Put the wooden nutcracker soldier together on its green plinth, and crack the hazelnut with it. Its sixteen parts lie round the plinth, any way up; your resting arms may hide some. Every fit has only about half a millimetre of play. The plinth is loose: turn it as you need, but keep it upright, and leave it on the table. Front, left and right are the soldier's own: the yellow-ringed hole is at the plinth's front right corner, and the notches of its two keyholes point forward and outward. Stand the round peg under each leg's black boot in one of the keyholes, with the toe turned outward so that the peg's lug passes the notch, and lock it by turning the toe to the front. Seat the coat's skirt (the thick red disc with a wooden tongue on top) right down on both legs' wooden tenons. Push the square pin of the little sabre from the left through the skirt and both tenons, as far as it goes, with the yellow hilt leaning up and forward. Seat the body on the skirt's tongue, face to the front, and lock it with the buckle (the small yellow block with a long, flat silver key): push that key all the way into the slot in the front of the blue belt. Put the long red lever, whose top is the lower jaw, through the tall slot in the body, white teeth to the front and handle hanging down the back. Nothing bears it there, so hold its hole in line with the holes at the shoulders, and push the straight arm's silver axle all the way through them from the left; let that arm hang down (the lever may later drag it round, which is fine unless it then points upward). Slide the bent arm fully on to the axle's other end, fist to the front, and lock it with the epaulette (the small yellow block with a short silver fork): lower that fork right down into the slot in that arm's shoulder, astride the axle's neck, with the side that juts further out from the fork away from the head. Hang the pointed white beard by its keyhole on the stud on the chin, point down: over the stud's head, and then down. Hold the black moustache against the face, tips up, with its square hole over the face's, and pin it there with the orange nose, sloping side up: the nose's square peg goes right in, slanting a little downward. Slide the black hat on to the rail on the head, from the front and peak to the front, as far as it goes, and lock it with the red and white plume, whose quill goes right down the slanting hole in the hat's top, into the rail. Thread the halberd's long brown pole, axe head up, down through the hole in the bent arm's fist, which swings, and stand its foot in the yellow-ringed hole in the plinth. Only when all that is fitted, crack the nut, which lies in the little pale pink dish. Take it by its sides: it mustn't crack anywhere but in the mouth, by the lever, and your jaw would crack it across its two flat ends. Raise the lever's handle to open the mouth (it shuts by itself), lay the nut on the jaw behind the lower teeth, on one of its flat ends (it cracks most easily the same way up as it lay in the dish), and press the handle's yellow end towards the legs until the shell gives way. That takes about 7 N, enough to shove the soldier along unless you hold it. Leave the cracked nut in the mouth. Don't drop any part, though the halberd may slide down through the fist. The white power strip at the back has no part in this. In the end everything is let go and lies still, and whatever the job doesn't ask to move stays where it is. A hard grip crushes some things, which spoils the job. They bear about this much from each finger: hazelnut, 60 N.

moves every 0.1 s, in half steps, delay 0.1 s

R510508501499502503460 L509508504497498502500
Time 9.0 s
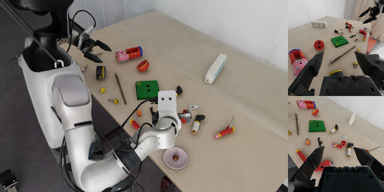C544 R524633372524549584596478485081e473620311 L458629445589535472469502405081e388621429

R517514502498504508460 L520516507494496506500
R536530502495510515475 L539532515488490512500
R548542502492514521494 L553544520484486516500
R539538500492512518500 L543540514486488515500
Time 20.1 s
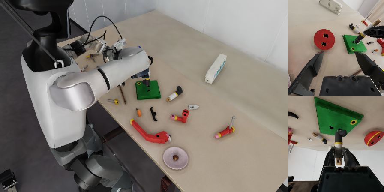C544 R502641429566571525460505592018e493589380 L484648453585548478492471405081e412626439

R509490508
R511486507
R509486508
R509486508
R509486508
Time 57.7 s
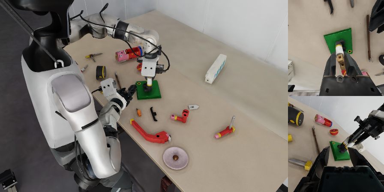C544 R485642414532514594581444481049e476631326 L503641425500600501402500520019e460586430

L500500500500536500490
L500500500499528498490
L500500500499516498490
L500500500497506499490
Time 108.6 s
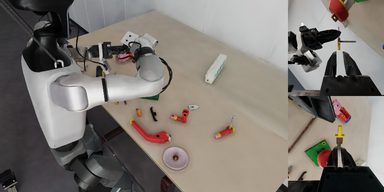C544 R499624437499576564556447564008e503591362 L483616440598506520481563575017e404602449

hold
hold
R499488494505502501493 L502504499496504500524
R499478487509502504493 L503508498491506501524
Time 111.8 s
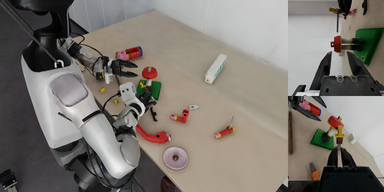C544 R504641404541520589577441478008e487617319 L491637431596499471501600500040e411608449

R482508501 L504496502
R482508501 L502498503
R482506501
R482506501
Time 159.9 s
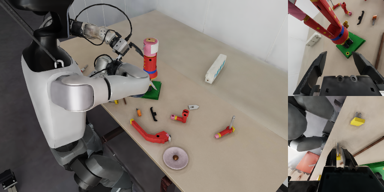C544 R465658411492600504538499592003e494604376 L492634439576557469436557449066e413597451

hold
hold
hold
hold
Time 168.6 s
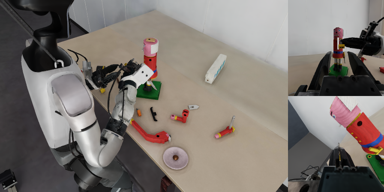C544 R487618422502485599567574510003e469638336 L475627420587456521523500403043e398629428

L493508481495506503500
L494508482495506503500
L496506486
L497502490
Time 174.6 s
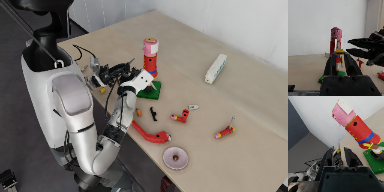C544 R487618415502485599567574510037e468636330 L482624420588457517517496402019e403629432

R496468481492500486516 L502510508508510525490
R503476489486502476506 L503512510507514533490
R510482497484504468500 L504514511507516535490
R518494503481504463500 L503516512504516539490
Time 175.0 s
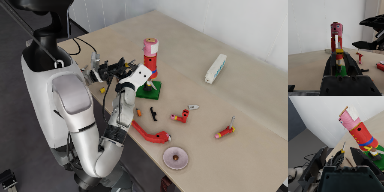C544 R486613413501491600574567506062e471634327 L481626423595471509511504401019e400622438

R523500507478504462500 L503516512503516540490
R529506511477506460500 L503516512500516539490
R533508513476508459500 L501518513498516540490
R539512515476508459500 L501518513494516541490
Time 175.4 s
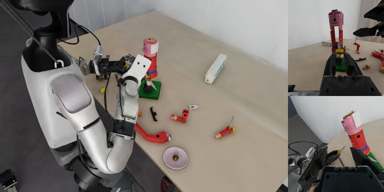C544 R489612414500503600588548499062e480630328 L481628426600494499500508400019e399610444

R544514516476508459500 L499518514491516540490
R548520518475508461500 L503516512489512537490
R548520518477510465500 L505514513490510531490
R540518514482508473500 L507508508494508522490
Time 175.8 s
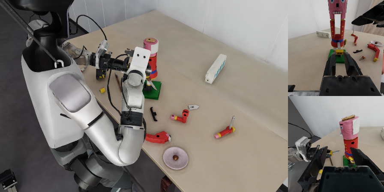C544 R495614418504516599597521492062e488625332 L481631429597519489488501401019e399599447

R535516512487508478500 L508504507496504514490
R534512510489508481500 L510502506500502507490
R532508511490506483500 L511498507500502504490
R531508510491506484500 L513498506
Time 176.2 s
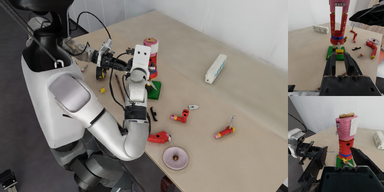C544 R498616420508521597599511490062e491623334 L481632429596526486486498401019e400597447

R529506506492506486500 L511498507502500503490
R529506506495506487500 L511496507
R528504509495506487500 L513494506
R527502507496506489500 L512492505
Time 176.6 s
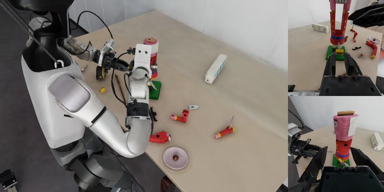C544 R500617421510525596599504489062e493622335 L483632429595528486486497401019e401597448

R522498506498506492500 L510494506
R517500502499506494500 L507494508
R517496502500506496500 L507492508
R516494500500504496500 L507492508
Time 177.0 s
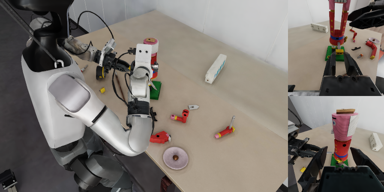C544 R501618422511526596599501489062e494621336 L483633429595529485485497401019e401598448

R516494500 L507492508
R513496499 L504494507
R512496500 L502496503
R507496500
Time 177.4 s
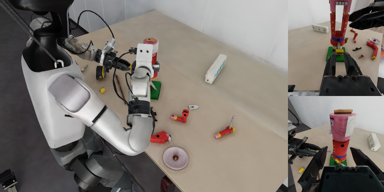C544 R503618422512526596599500487062e494621336 L484632429595528486486498401019e401598448

R504496500
hold
hold
hold
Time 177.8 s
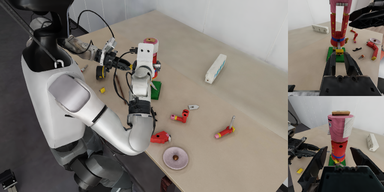C544 R503617422513526596599500487062e494621336 L484631429595528486486498401019e401598448

hold
R501502506
R503504512501500502500
R506508522
R505510525503500501500
R504508523
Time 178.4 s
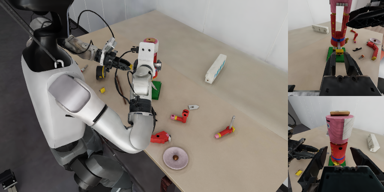C544 R504617425513525596599500486062e494621339 L484631430595528486486498401019e401597448

R502508520
R499506519
R499506519
R499506514
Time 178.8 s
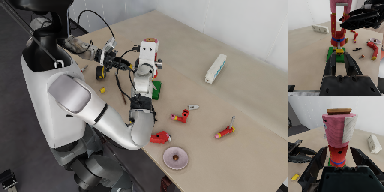C544 R505618427513525596599500486062e494622341 L484631430595528486486498401019e401597448

R498506513
R498504513
R496502509
R496500505
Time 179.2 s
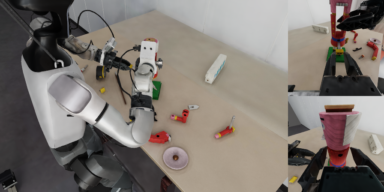C544 R506619429514525596599500486062e494622343 L484631430595528486486498401019e401597448

R495500503500498500473
R495500503501498502473
R497500502501498502485
R497500502500500500490
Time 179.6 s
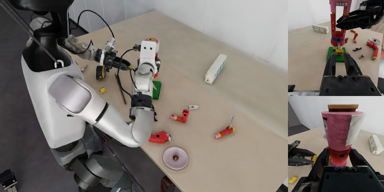C544 R506619430513525596599501486046e495622343 L484631430595528486486498401019e401597448

R497500502500500500490
R497500502500498500490
R496500500
hold
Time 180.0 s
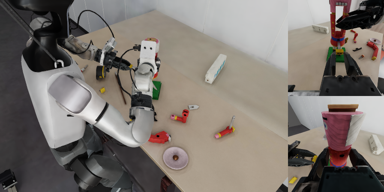C544 R505619430513525596599501486046e495622343 L484631430595528486486498401019e401597448

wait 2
L502500499
L504500500
L506498499
L511498498500498500490
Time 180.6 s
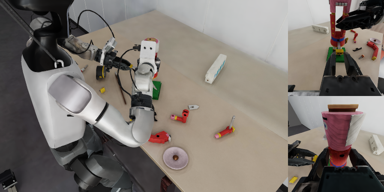C544 R505619430513525596599501487046e495622343 L484631429595528485485498401019e402598448

L509498499
L508498498499496503490
L503498498
L502498496
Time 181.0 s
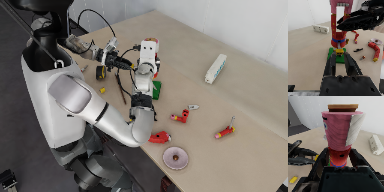C544 R505619430513525596599501487046e495622343 L486631429595529487487499401019e403598449

hold
hold
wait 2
L501500497502500499490
hold
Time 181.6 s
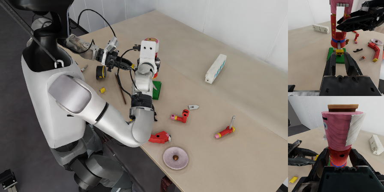C544 R505619430513525596599501487046e495622343 L486631429595529488488498401019e403598449

hold
hold
hold
L502502499
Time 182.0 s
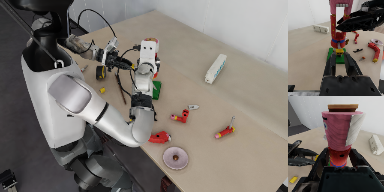C544 R505619430513525596599501487046e495622343 L486631429595529488488499401019e403598449

L504502500
L507502500
L506502503
L508502502
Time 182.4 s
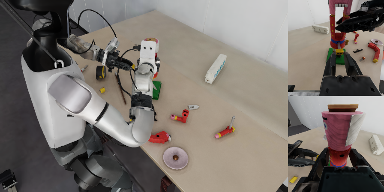C544 R505619430513525596599500487046e495622343 L487631429595528487487499401019e404599449

L512502500
L513502499
L515502498
L516502500
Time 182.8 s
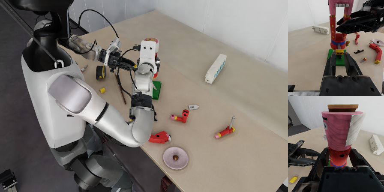C544 R505619430513525596599500487046e495622343 L489631429595528488488500401019e405601449

L516502500
L516502500
L516500500
L515502498
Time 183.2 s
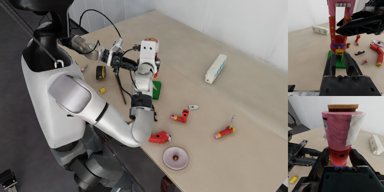C544 R505619430513525596599500487046e495622343 L492631428595528488487500401019e408602450

L515502498
L516502500
L516502500
L516502500
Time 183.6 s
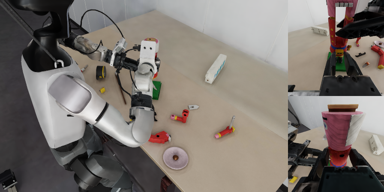C544 R505619430513525596599500487046e495622343 L495631428595528488488500401019e410604450

L513502499
L507500500
L504502500
R497500502 L500500500500500500490
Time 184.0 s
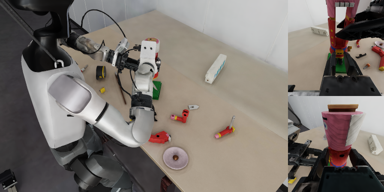C544 R506619430514525596599500486046e495622343 L496631428595528488487500401019e412605450

R497500502
R497500502
hold
L500500500500500500515
L500500500500500500515
L500500500500500500510
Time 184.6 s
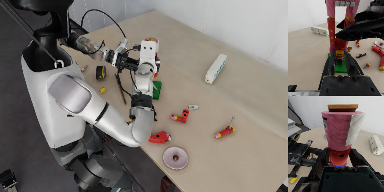C544 R505619430512525596599501488046e495622343 L496631428595529488487500401027e412605450

R503502498
R503502498
hold
hold
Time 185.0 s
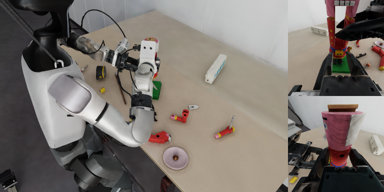C544 R505619430512525596599501487046e495622343 L496631428595529488487500401032e412605450

L497498499
L494496501
L485494502
L481494504
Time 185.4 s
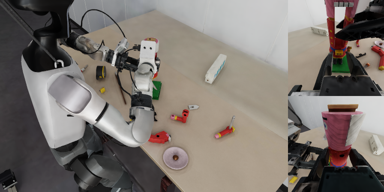C544 R505619430513525596599500487046e495622343 L495631428595529488487500401032e411604450

L482492501
L487490501
L487492501
L485492502
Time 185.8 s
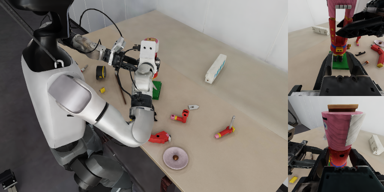C544 R505619430513525596599500487046e495622343 L492630428595529488488501401032e408602450

L487492501
L493492500
L497496499
hold
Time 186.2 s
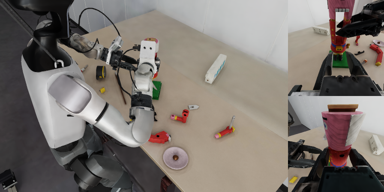C544 R505619430513525596599500487046e495622343 L491629429595529488487501401032e407600450

hold
hold
R500500500500500500515
R500500500500500500515
R502500499500502500511
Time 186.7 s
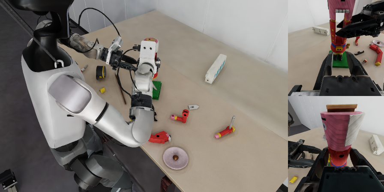C544 R505619430513525596599500487054e495622343 L490629429595529488487500401032e407600450

hold
hold
hold
hold
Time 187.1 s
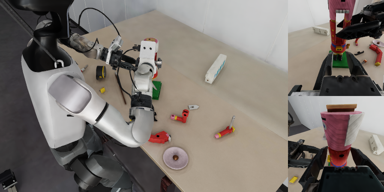C544 R505619430513525596599500487060e494622343 L490629429595528488488500401032e407600450

R499498491
R497494483
R496490470
R498488464
R497488467
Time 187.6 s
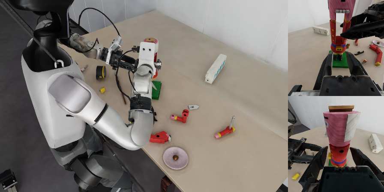C544 R504619425513526596599501486060e494622340 L490629429595529488488500401032e406600450

R496486473
R498488480
R499492482
R502494483
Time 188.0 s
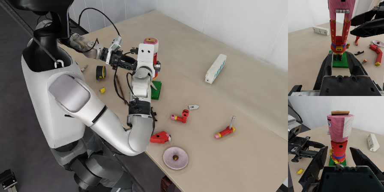C544 R503617421513525596599501487060e493621335 L490629429595529488488500401032e406600450

R501494481
R502494483
R500494484
R501496490
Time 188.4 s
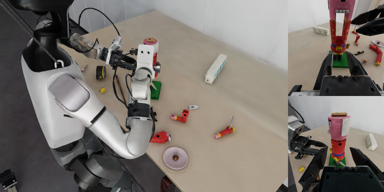C544 R503616418513525596599501486060e493621333 L490629429595529488488500401032e406600450

R501498495
hold
R503502498
hold
R503502498
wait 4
R501498497503494501516 L492500498502504503523
